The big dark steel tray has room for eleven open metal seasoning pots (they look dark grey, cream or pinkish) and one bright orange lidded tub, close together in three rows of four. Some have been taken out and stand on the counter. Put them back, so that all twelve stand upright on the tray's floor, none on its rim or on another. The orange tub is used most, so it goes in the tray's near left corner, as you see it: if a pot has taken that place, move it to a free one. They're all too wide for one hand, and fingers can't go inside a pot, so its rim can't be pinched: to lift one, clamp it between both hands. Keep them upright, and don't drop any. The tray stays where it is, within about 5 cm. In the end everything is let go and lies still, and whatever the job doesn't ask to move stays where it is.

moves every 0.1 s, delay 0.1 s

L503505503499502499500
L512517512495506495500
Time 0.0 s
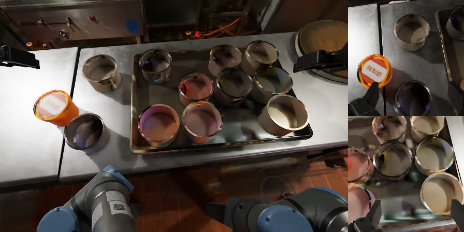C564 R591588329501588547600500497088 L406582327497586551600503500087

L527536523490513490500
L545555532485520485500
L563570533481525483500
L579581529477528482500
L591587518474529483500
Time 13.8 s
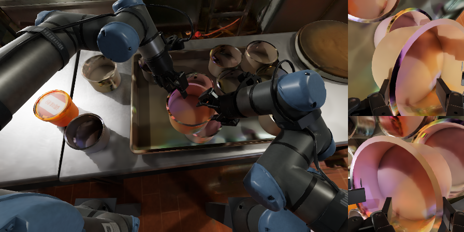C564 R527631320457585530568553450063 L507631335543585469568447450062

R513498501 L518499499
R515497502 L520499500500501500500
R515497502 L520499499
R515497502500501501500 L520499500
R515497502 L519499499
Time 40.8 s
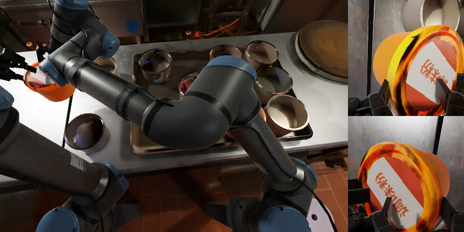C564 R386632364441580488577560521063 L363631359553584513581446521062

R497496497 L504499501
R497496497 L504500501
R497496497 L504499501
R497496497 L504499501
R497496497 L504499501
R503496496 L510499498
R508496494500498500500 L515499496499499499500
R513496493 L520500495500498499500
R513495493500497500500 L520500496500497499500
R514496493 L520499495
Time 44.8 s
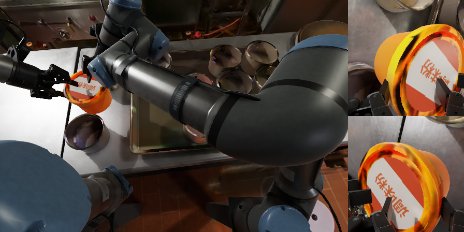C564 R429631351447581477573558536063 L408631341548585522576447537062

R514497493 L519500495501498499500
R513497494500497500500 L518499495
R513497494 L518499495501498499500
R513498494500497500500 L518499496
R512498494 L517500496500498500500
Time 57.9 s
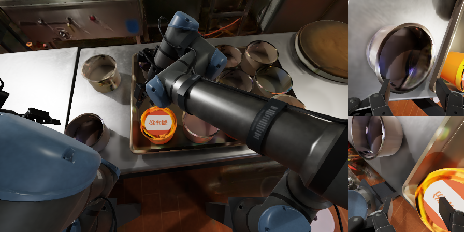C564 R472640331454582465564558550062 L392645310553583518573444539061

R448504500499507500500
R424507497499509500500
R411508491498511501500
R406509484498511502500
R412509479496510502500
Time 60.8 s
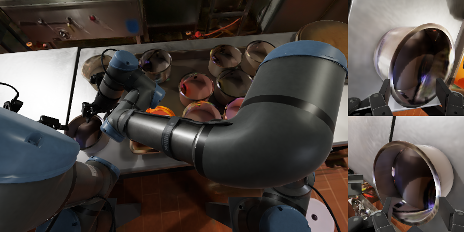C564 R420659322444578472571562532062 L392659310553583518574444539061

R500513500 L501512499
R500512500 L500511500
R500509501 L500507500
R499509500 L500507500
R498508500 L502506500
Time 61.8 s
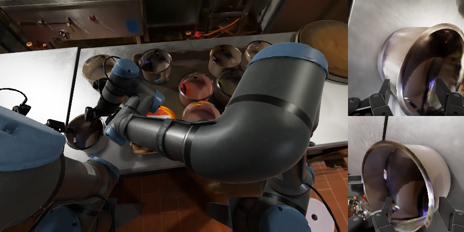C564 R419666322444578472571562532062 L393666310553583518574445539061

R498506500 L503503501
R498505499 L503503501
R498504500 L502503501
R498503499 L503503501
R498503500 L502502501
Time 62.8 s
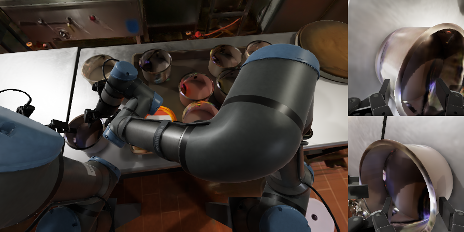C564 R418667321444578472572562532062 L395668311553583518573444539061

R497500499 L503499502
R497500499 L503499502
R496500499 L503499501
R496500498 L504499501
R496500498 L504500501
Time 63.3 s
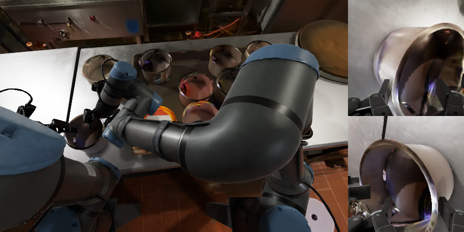C564 R417667321445579473572562532062 L395668311552583518574445539062

R497500498 L504500501
R497500498 L504500500
R497500498 L504500500
R497500498 L504500500
R497500498 L504500500
R497500498 L504500500
R497500498 L504500500
R497498498 L504498500
R497495497 L504497500
R497492497 L504493500
R497488497 L503491500
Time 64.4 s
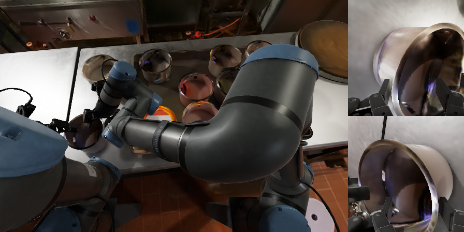C564 R418667321445579473572561532063 L395667311552583518574445539062

R496480498 L503484500
R496474499 L503479501
R495462499 L503467501
R496455498 L503460501
R496450498 L503455500
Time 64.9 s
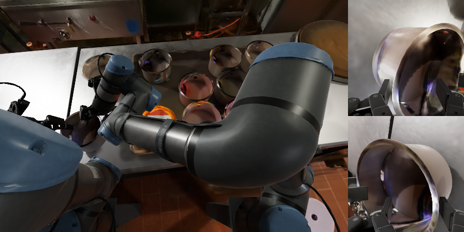C564 R417657321445579472573561532063 L395656311552583518574445539062

R496450498 L503455500
R496450498 L503455500
R496450498 L503455500
R497458498 L503463500
R496466498 L503471500
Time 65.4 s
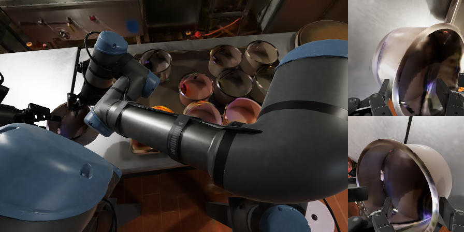C564 R417637321445579472573561532063 L395637311552583518574445539062

R496480498 L503485500
R496488498 L503493501
R497494498 L504499500
R497494498 L504499500
R497494498 L504499500
R497494498 L503500500
R497494498 L503500500
R497494498 L503500500
R501495502 L508500504
R506495505500498501500 L513499507500498499500
R510495509 L517499510
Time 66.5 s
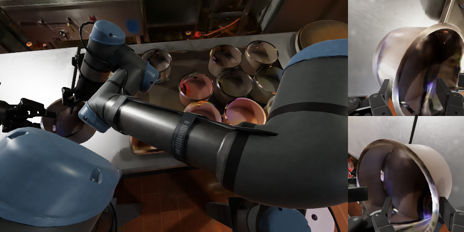C564 R419634322445579472573561532063 L396633312552583518574445539062

R511494508500497501500 L517499509
R510494509 L517499510500499499500
R511494509500497501500 L517499510
R511494509 L517499510500498499500
R508494506 L514500508
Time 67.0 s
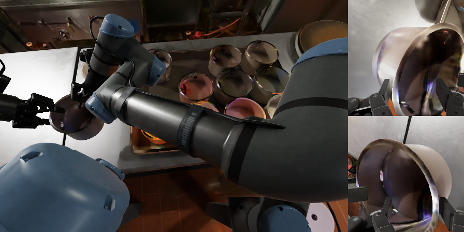C564 R425634326447579470572561534063 L403633316552583519573445541062

R507495507501499502500 L514500507501498500500
R508496507500498501500 L515499508
R511496509 L517499510
R511495508500498501500 L517499511500498499500
R511496509 L517500510
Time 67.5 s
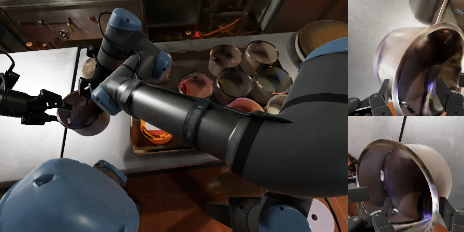C564 R430633331447580470571560535063 L408633319551584520572446543062

R511496508500497501500 L517499510
R511496509 L517499510501499499500
R507496506 L513499508
R507497507 L513500507
R508497507500498501500 L514499508500499499500
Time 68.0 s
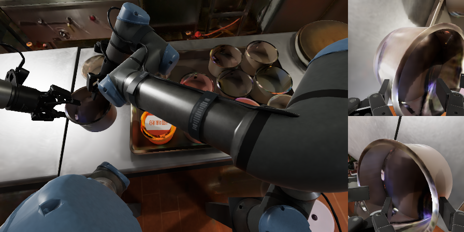C564 R435633334448580469571560537063 L413633323550584521571446544062

R511497509 L517499510500498499500
R510497509501497501500 L517499510
R510497509 L517499510501498499500
R510497510 L517499510
R510496510500498501500 L517499510501498499500
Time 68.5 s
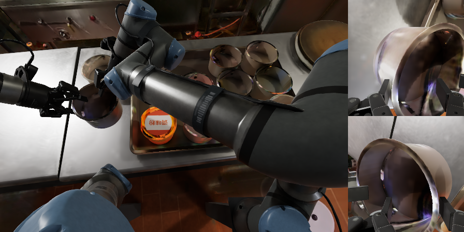C564 R441634339449580468570560539063 L419633327550584523570446546062

R507496506 L513499507
R507496506 L513500507
R508498507500499500500 L514499508501499499500
R511498509500498500500 L517499511
R510498510 L517499510500498499500
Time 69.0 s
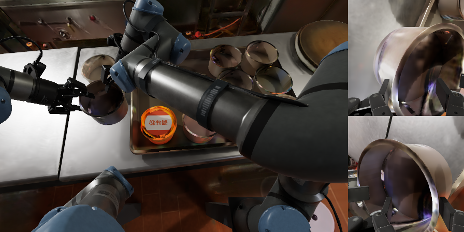C564 R446633343450580467570559540063 L425633330549584524569445547062

R510499510500498501500 L517499510
R510499510 L517499510500498500500
R510498509500498501500 L517499510
R507498506 L513499508
R506498506500498501500 L513499507501499499500
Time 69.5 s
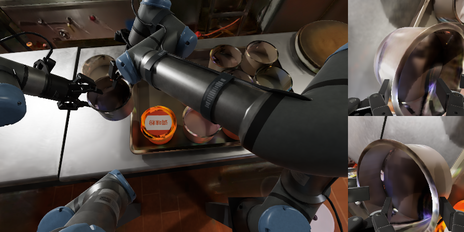C564 R452633347451581466569559542063 L431633334548584525569446549062

R507499507 L514499508
R510499510499498501500 L517499510501498499500
R510499510499498500500 L517499510
R510498510500497500500 L517499510
R510499509 L517499510501499499500
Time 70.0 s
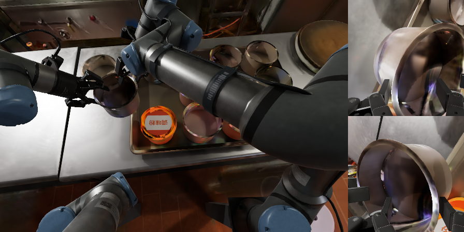C564 R457633351453581465568559543063 L436633338548584526568446550062

R511499509 L517499511
R507499507 L513499508501498499500
R507499507500498501500 L514499508
R507499508 L514499508
R510499509500498501500 L517499510500499499500
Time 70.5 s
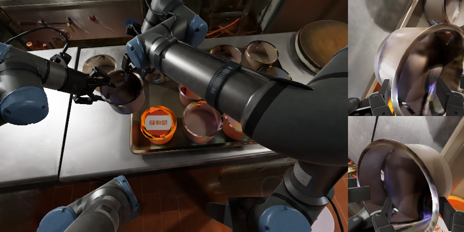C564 R462633355453581465567558546063 L442634341547584527566446552062

R509499509499498501500 L516498510
R510499509 L517498511501498500500
R509499510500498500500 L516498511
R510499509 L517498511501499500500
R506499507500498500500 L513499507
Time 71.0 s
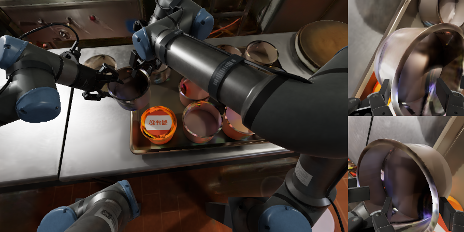C564 R468634360455582464567558547063 L448634346546584528565446553062

R506500506 L513498508500499499500
R506500507500498501500 L513498508
R510500509 L516498510501498499500
R510499509500498501500 L517498510
R510500509 L517498511
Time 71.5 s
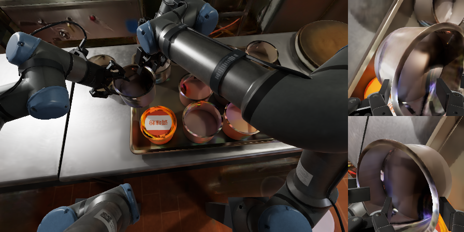C564 R473634364455582463566558548063 L453634349546584530564446555062

R509500509499497501500 L517499510501499500500
R509500510 L516498511
R506499507 L513498508
R506500506500499500500 L513498508500500499500
R507500507 L514498508500499499500
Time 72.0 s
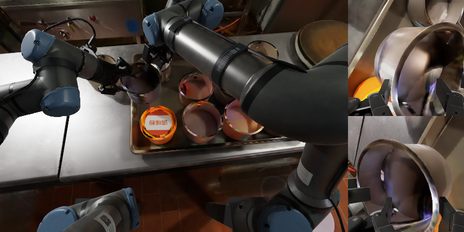C564 R478634368457581462565558549063 L459635353545584530563446556062

R509500509500498500500 L516498511
R510500509 L516498511501499499500
R509500509500498501500 L516498511501499500500
R510501509 L517498511
R509501510500498501500 L517498510501499500500
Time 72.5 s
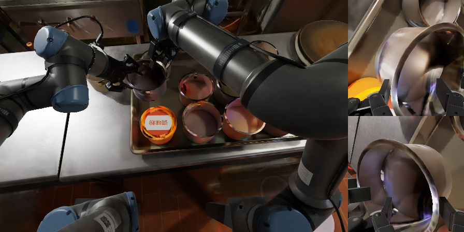C564 R484635372458582461564557551063 L465635357544585531562447558062

R506500507 L513498508
R503505505 L510502506
R503510503500499500500 L508507506501499499500
R503514504 L509511506
R504515503 L510512506
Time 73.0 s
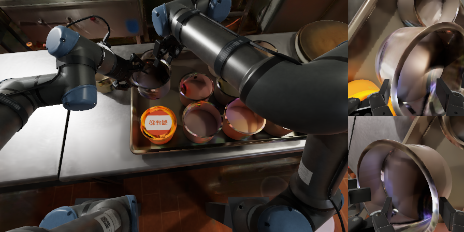C564 R487638375459582461563557553063 L469638359543584532561447559062

R503514503499499501500 L509511505
R501515501 L507512504
R498516500 L504513502
R496516499 L503515501
R496517498 L503515500
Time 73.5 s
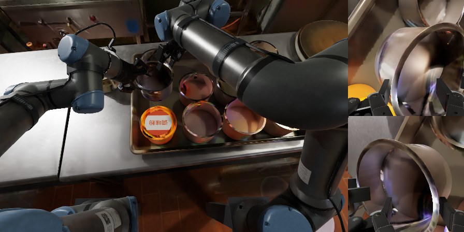C564 R489644376459582460563557553063 L471645361543584532561446559062

R496517498 L503515501
R496517498 L502514501
R496517499 L502514501
R497517498 L502514501
R497512498 L502509501
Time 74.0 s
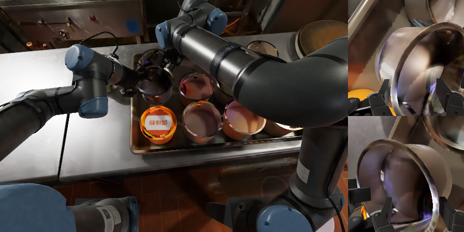C564 R489652376459582460563557553063 L471652360543584532561447559062

R497511498 L502509501
R496511499 L502509501
R497515499 L502512501
R497513499 L502510501
R497512498 L502509501
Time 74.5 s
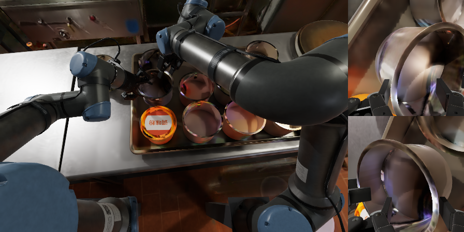C564 R489657376459582460563557553063 L471658360543584532561447559062

R497511498 L502508501
R497510498 L502507501
R497509499 L502506501
R497508499 L502505502
R497508499 L502505501
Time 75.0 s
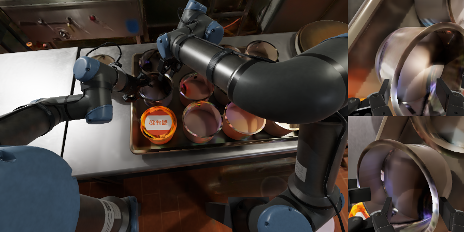C564 R489661376459582460563557553063 L471662360543584532561447559062

R497507498 L502504501
R497506498 L502503501
R497505498 L502503501
R497505498 L502502501
R497505498 L502502501
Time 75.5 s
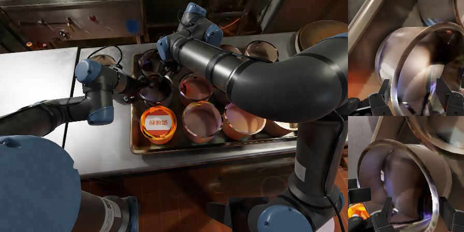C564 R489664376459582460563557553063 L471664360543584532561447559062

R497504499 L502501502
R497504499 L502501502
R497503499 L502501501
R497502499 L502499501
R497503498 L502500501
